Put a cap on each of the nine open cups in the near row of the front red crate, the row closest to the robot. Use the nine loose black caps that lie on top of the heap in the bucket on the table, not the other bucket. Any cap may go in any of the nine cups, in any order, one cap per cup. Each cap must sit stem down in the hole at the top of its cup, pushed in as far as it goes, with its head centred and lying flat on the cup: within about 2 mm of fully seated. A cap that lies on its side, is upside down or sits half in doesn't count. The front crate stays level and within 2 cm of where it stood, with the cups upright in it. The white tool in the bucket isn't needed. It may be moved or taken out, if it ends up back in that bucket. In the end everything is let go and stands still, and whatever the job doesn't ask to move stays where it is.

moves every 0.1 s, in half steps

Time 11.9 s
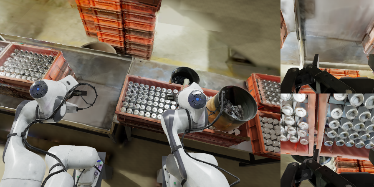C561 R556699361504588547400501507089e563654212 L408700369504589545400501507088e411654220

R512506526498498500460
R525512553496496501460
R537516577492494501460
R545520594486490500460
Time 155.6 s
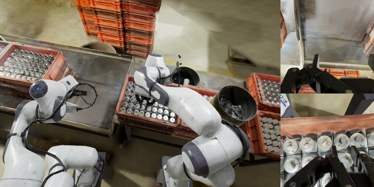C561 R509720355484588456405499531030e563628277 L408700369504589545400501507088e411654220

R562480543499530496500
R562488543499532494500
R560490545501536494500
R560490549501538494500
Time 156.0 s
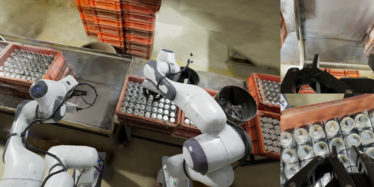C561 R518718362478589459411499545030e564628278 L408700369504589545400501507088e411654220

R566490558501542494500
R569490564501544494500
R558492558501540496500
R558494560501542496500
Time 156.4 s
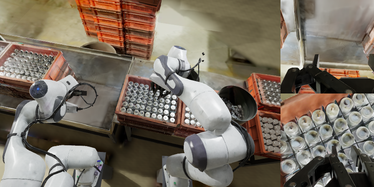C561 R529716371473589465421499561030e565628279 L408700369504589545400501507088e411654220

R559494564501546496500
R547494553501542496500
R550494557501544496500
R552492561500548498500
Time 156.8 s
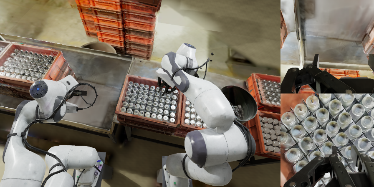C561 R537716379469591472434500575030e567628281 L408700369504589545400501507088e411654220

R542492550500540498500
R547492553500544500500
R548492559500550500500
R536494549500542500500
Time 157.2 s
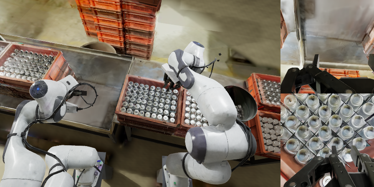C561 R546715387466592480450501587030e568628283 L408700369504589545400501507088e411654220

R543494554500544500500
R548492559500548500500
R536494549500540502500
R543494554500544502500
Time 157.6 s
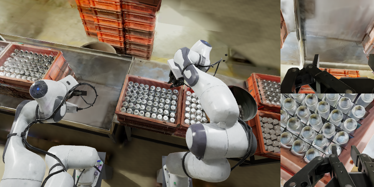C561 R553714394464592487467500594030e569628285 L408700369504589545400501507088e411654220

R548494559500548500500
R538494549500542500500
R543494554500544502500
R548494561500548502500
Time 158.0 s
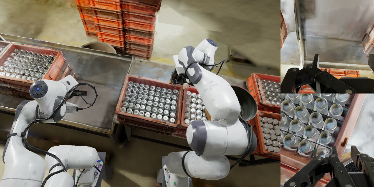C561 R560714402464593495486500599030e570629287 L408700369504589545400501507088e411654220

R540496550498540502500
R545496556498544502500
R550498561498548500500
R541498552500540502500
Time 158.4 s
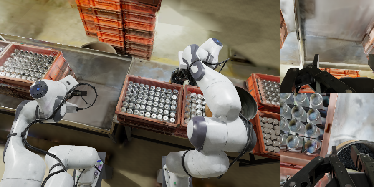C561 R568714409465594502506500600030e571630291 L408700369504589545400501507088e411654220

R545500556500542502500
R552502563498546500500
R545502554498542502500
R546514560498542500500
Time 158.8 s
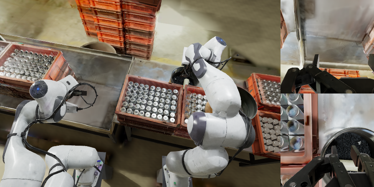C561 R575715417467594509524500597030e572631295 L408700369504589545400501507088e411654220

R547524565498546500500
R540524558500540500500
R533540557498542500500
R529554558498544500500
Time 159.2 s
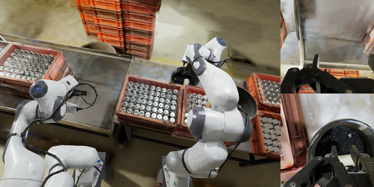C561 R581720425470594514542499591030e573633301 L408700369504589545400501507088e411654220

R524554551498542500500
R514566548498540500500
R505572544498542500500
R496576541498542500500
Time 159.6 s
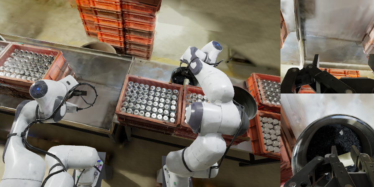C561 R584730432474595519559500581030e573635307 L408700369504589545400501507088e411654220

R489578534498538500500
R485574523500534500500
R486564514500530500500
R489550508500526500500
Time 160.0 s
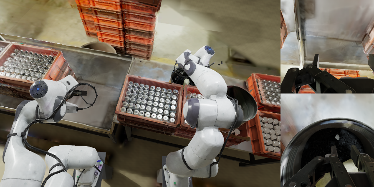C561 R582742437478595521569500572030e573639313 L408700369504589545400501507088e411654220

R492532501500520502500
R494524499500516502500
R493520497500514502500
R493518497500514502500
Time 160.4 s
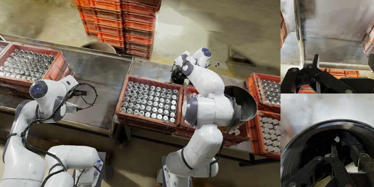C561 R582746438480595522573500568030e572640315 L408700369504589545400501507088e411654220

R491518497500512502500
R491518497500512502500
R491520497500510502500
R493518497500510502500
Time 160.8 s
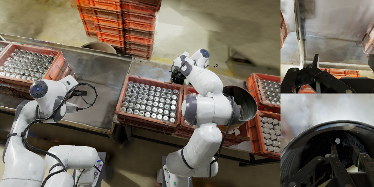C561 R581749439480596522574500567030e572641317 L408700369504589545400501507088e411654220

R493512497502510502500
R495506497502510502500
R495502495503508504500
R495500493501508504500
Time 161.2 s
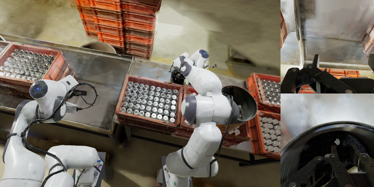C561 R581750440481596523575499566030e572641318 L408700369504589545400501507088e411654220

R494498491501508504500
R494498491501508504500
R497498492500506502500
R497498492
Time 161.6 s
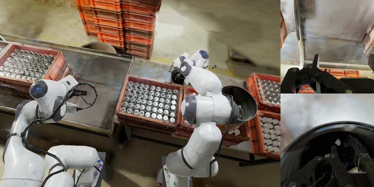C561 R581751439480595523576500565030e572641318 L408700369504589545400501507088e411654220

R497494492
R499494492
R501492494
R501494494
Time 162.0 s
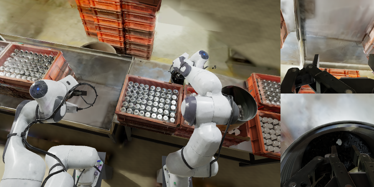C561 R580751439480595523577500564030e572641317 L408700369504589545400501507088e411654220

R501496496
hold
hold
hold
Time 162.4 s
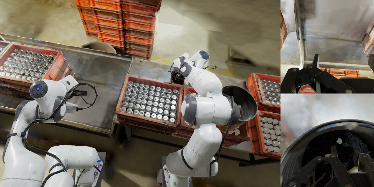C561 R580750438480595523577500564030e571640316 L408700369504589545400501507088e411654220

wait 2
R496524511
R493542519
R490552524
R490558528
R492556528
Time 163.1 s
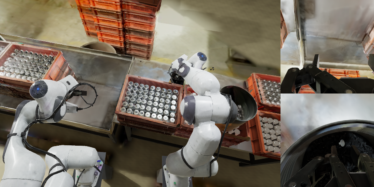C561 R579756439481595523577501563030e571642319 L408700369504589545400501507088e411654220

R492548528
R494538527
R496524525
R496520525
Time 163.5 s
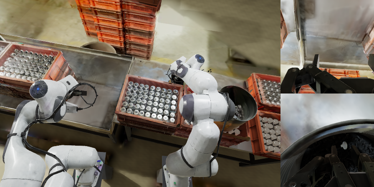C561 R578761439481596522578501563030e571644321 L408700369504589545400501507088e411654220

R494520525
R494522525
R494524523
R496524523
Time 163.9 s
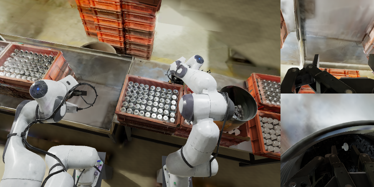C561 R578762439481596523578501563030e571644322 L408700369504589545400501507088e411654220

R496520523
R498518523
R498514523
R498512523
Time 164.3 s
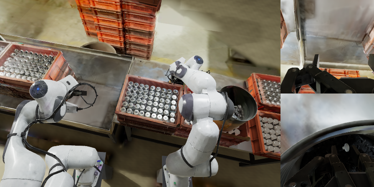C561 R577763439481596523578501563030e571645323 L408700369504589545400501507088e411654220

R498510523
R498510523
R499510520
R501508516
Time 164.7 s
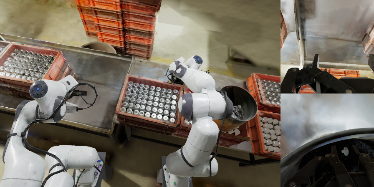C561 R577764441481595523577500564030e571646324 L408700369504589545400501507088e411654220

R504504510
R503500504
R504500497
R501500494
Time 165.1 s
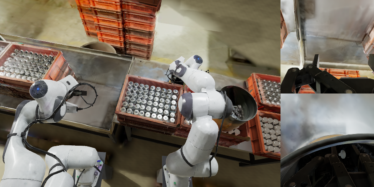C561 R577765443480595524577500564030e571647325 L408700369504589545400501507088e411654220

R501500494
R499500494
R499500494
R499500494
R499500494
R499500494
R499500494
R499500494500500500470
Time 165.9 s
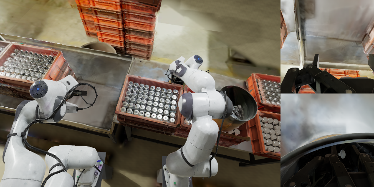C561 R577765443480595524577500564030e571647325 L408700369504589545400501507088e411654220

R499500494500500500470
R499500494500500500471
R497502492500500500486
R497500492500500500488
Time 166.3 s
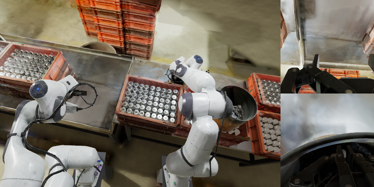C561 R578765443480595524577500564012e571647325 L408700369504589545400501507088e411654220

R497502492500500500488
R497502492500500500488
R497502494
R497502494
R499500496
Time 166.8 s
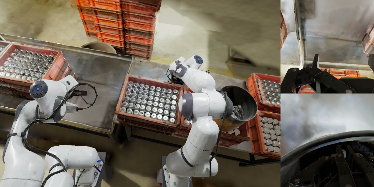C561 R577765442480595524577500564012e571646325 L408700369504589545400501507088e411654220

hold
R502488500
R502476500
R510472484500498500490
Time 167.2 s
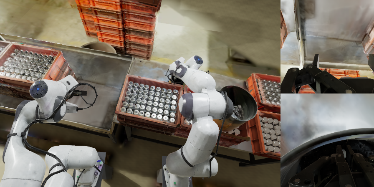C561 R577764441480595524577500564012e571646324 L408700369504589545400501507088e411654220

R517468469500494500490
R520468471500478500490
R521468476500464500490
R516472487502454502490
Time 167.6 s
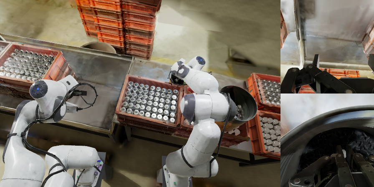C561 R579763436478595520568501573012e572644321 L408700369504589545400501507088e411654220

R512476498502450502490
R507478505502448502490
R506478511502448502490
R509478517502448500490
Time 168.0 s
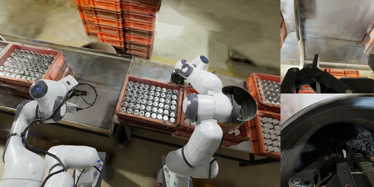C561 R578762432472595513546501589012e575644321 L408700369504589545400501507088e411654220

R513482520502448500490
R518488522502448498490
R522492523501446496490
R524498523501446496490
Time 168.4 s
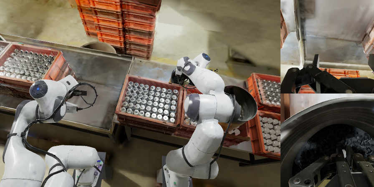C561 R578760430467594506520501598012e576644321 L408700369504589545400501507088e411654220

R524498523501446494490
R526498522501446494490
R528498522501446494490
R530498522501446494490
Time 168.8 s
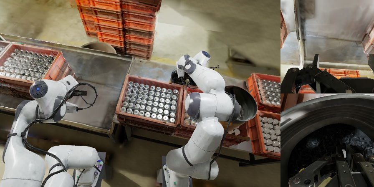C561 R578761429467594498491500600012e578647324 L408700369504589545400501507088e411654220

R532498521499446494490
R531500519499446494490
R531502519501446494490
R530508522501458494490
